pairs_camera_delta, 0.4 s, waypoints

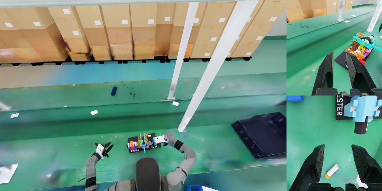R 173 403 992, -10 64 77, -16 -77 62, 44. L -239 365 877, 59 -43 68, 80 45 -41, 20. Camera 1129, -1 -66 -75

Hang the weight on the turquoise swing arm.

R: position x=-29 y=+89 z=-17 rotation rx=-8.9 ry=-25.5 rz=+14.2 grip=+1 | L: position x=+0 y=+0 z=+0 rotation rx=+0.0 ry=-0.1 rz=+0.0 grip=-1
